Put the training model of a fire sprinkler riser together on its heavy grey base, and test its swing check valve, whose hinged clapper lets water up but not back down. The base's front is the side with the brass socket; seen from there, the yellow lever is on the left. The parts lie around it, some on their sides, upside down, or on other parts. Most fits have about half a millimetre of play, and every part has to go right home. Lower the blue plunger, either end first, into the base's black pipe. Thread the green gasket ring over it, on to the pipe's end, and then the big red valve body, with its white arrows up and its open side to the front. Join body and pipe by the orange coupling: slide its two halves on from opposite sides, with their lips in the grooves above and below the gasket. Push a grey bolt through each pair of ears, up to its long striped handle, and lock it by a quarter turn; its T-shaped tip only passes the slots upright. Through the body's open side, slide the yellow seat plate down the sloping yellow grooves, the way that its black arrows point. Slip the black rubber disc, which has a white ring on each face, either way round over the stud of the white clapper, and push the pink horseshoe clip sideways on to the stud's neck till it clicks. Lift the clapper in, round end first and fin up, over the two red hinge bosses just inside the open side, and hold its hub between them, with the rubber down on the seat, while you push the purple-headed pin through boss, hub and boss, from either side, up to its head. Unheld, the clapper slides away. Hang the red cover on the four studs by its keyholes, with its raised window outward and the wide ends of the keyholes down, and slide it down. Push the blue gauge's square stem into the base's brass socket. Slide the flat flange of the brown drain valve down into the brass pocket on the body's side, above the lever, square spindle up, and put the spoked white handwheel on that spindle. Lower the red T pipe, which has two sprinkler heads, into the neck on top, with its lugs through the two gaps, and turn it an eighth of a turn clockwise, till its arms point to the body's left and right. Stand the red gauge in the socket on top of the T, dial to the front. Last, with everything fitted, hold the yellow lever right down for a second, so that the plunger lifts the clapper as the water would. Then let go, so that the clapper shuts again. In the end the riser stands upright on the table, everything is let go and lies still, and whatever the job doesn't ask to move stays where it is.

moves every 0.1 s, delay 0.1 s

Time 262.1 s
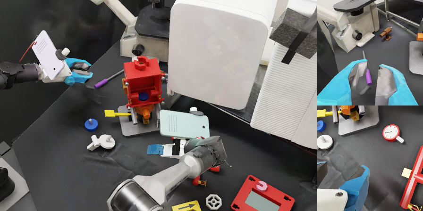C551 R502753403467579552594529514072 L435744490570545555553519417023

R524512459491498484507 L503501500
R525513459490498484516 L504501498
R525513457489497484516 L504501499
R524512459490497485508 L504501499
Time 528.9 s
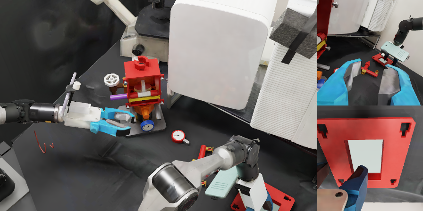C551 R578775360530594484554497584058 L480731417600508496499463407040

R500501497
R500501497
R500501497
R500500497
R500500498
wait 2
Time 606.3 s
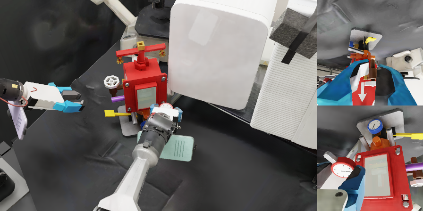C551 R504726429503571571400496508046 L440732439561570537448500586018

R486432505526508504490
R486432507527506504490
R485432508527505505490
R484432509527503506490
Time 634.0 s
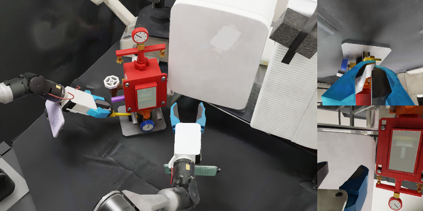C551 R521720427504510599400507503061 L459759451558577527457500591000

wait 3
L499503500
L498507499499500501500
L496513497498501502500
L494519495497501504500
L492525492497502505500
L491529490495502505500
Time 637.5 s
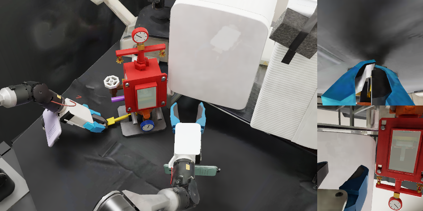C551 R521720427504510599400507503061 L453775444551584518461504592000

L502496504
L502496504
L502497503
L502497503
L502497503
L502497503
L501497502
L501498501
hold
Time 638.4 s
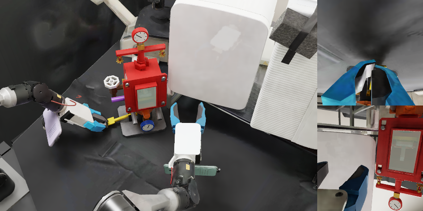C551 R521720427504510599400507503061 L454774445552584519461504592000

hold
L501501502
L502503503
L503504504
L504506504
L504506504
L504506504
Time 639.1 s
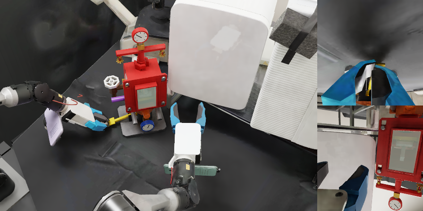C551 R521720427504510599400507503061 L455775446552583519460504592000

L503506503
L502506502
L501507501
L500500500500500500500
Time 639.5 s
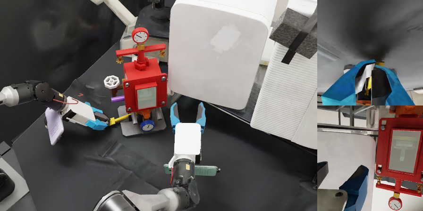C551 R521720427504510599400507503061 L455774447552583519461503592000

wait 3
L500502500
L500504500
L500503500
L500503500
L499505498
L498506496
L498506495
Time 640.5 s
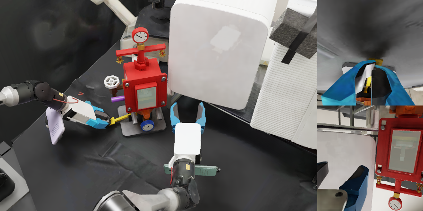C551 R521720427504510599400507503061 L456773448553582521460503592000

L498506495
L498506496
L498506496
L498505496
L498505496
L498504496
L498504496
L498504497
L498503497
L499502497
L499502497
L499503497
L499503497
L500498501503498497500
L502493505507496493500
L503485506506497493500
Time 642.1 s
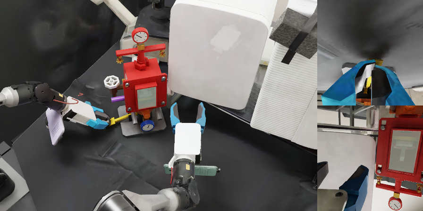C551 R521720427504510599400507503061 L456774448554581522459502591000

L503478506504498495500
L504470507503499497500
L505462508502498497500
L506459509503498497500
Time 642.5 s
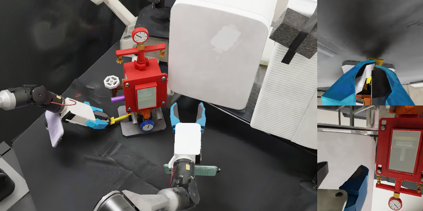C551 R521720427504510599400507503061 L456770448556579524459501591000

L507459508503499497500
L506459506503499497500
L505458505503499497500
L495453500503499497514
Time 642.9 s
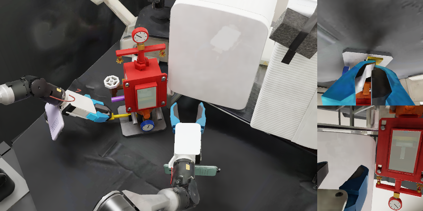C551 R521720427504510599400507503061 L458762449556579524458501591000

L486449496503499497511
L479446493503499497517
L475445493503498497511
L475444494503498497516
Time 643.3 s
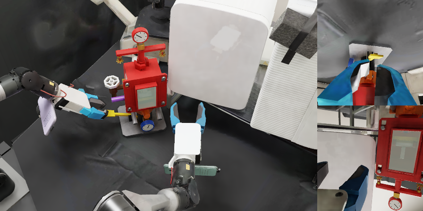C551 R521720427504510599400507503061 L454753446556580523460502592019

L475444494503498497512
L483457498504498497505
L490470501504497497500
L496479504504497497500
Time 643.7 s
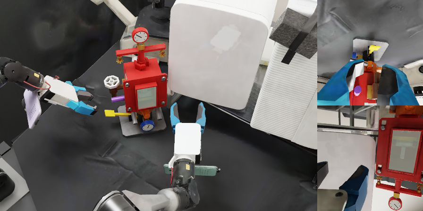C551 R521720427504510599400507503061 L447742443555580523460502592033

L498481506504497496500
L499480506504498496500
L499480506504498496500
L500483505503498497500
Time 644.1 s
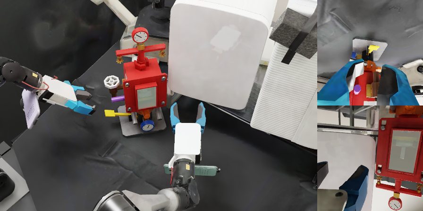C551 R521720427504510599400507503061 L446741443556580524459501591033

L500489503502499497500
L500495502
L500498501
hold
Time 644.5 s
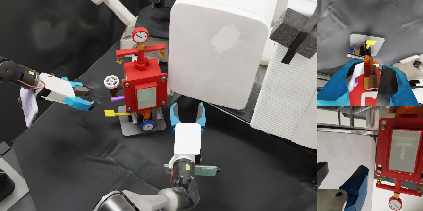C551 R521720427504510599400507503061 L446737444557578527457500590033

hold
hold
hold
hold
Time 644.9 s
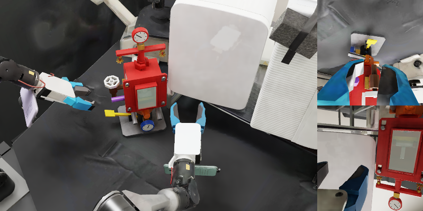C551 R521720427504510599400507503061 L446737444557577526458500591033

hold
R497494507497500499500
R494487514494500498500
R492481520491500498500
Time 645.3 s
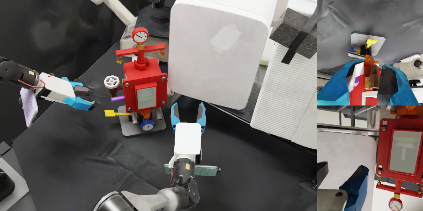C551 R521719428505512599400509504061 L446737444558577526458500591033

R490478522490500498500
R491480522489500498500
R492481522488501497500
R496488514492501498500
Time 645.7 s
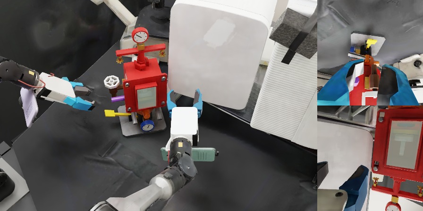C551 R518713435504523597401511501061 L446737444558577527458500591033

R500493507496502499500
R501498503
R502497502
R501495502
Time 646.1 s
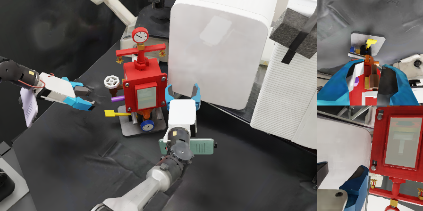C551 R518711437505529596401512502061 L446737444558577527458500591033

R501495502
R501496501
R501497501
hold
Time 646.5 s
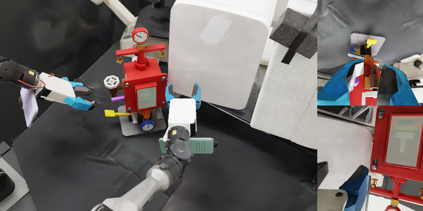C551 R518711438505528596401512502061 L446737444558577527458500591033

hold
hold
hold
hold
L508513505499500502484
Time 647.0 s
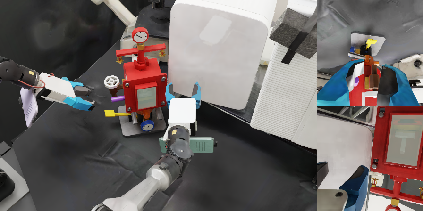C551 R518710438506528596401513502061 L446737444558577527458500591033

L515525509499500503484
L517528510499500503492
L518534510498499504482
L518533510498499504483
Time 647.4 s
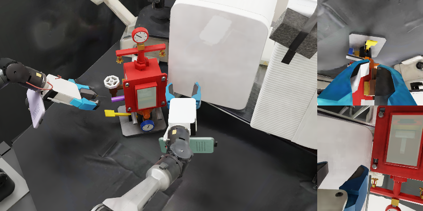C551 R518710438506528596401513502061 L450742446557578526458500591010

L517531510498499504500
L511523507499500503500
L509520506
L508520504
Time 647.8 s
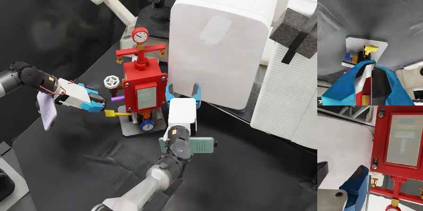C551 R518710438506528596401513502061 L455750449555580526457500590000

L509520504
L507515501
L506513500
L506512500
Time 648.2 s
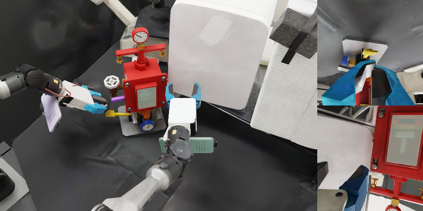C551 R518710438506528596401513502061 L457754451554580526456500590000

L506513500
L507514500
L507514499
L507513499
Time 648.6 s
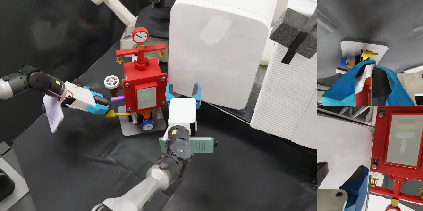C551 R518710438506528596401513502061 L458756452554580527457499590000

L505510498
L504507498
L503506497
L503506497
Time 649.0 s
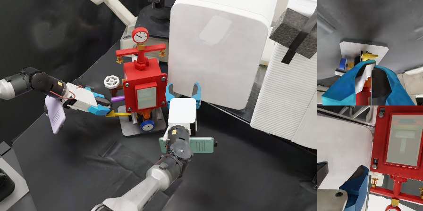C551 R518710438506528596401513502061 L459758452554580527457499590000

L503506497
L503506497
L503504498
L502502499
hold
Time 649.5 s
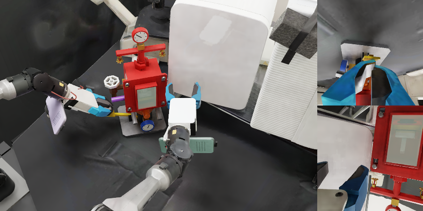C551 R518710438506528596401513502061 L459759451554581525457500590000

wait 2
L499502500
L498505499
L497507499499500500500
L496509498
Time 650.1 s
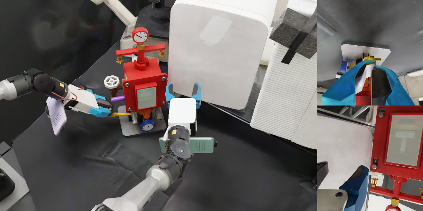C551 R518710438506528596401513502061 L459760451554580525458500591000

L495508499
L494510499499499502500
L494510499
L493511499
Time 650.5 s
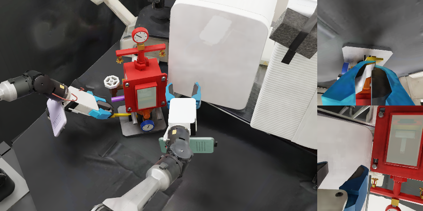C551 R518710438506528596401513502061 L459762450554580525459500591000

L493511500
L493511500
L493512500499499502500
L493513500
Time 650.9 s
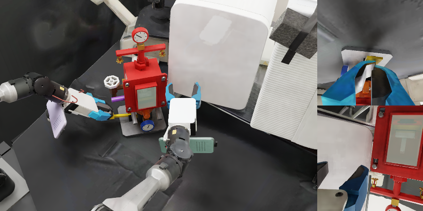C551 R518710438506528596401513502061 L459764450553581525458500591000

L494511500
L494513499
L493516498498500503500
L493518497497500504500
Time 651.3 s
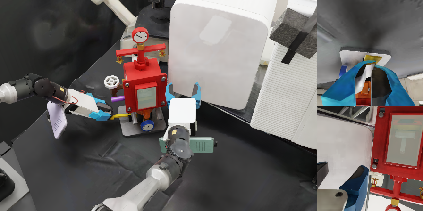C551 R518710438506528596401513502061 L459764451554580526457499590000

L493521496497500504500
L492524496496500504500
L492526495496500505500
L492527494496500505500
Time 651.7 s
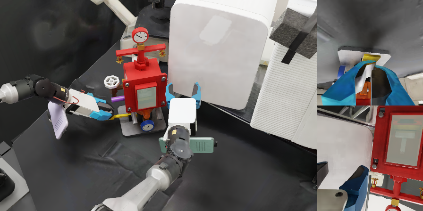C551 R518710438506528596401513502061 L460765452554580527457499590000

L491529493495500506500
L491528493496501506500
L491527492496501505500
L492527492496501505500
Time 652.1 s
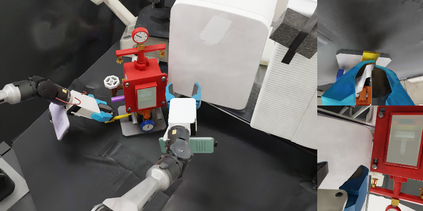C551 R518710438506528596401513502061 L460768452553580526457499590000

L492526493496501505500
L492526492496501505500
L492525492497501504500
L491523492497501504500
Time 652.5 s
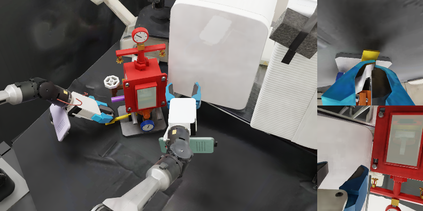C551 R518710438506528596401513502061 L460770452553581526457499590000

L491521492497501504500
L491520491496501505500
L491520491496501505500
L491519491496501505500
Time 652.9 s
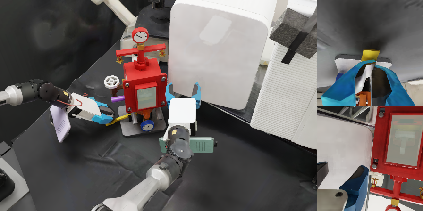C551 R518710438506528596401513502061 L460771452553580526457499590000

L491518492497501505500
L492515492497501504500
L500500500500500500500
hold
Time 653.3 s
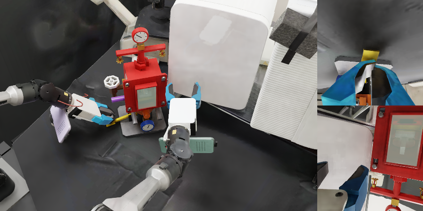C551 R518710438506528596401513502061 L460772452553581526457499590000

hold
L499502499
hold
hold
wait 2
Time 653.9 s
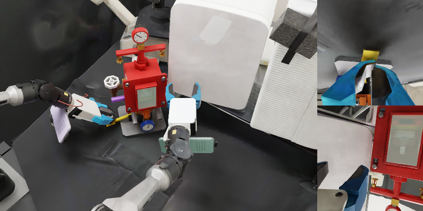C551 R518710438506528596401513502061 L460772452553581526457499590000

L499502499
hold
hold
hold
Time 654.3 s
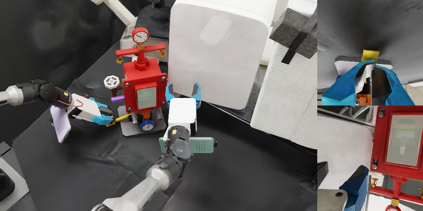C551 R518710438506528596401513502061 L460772452553581526457499590000

hold
hold
L484501496
L470500492
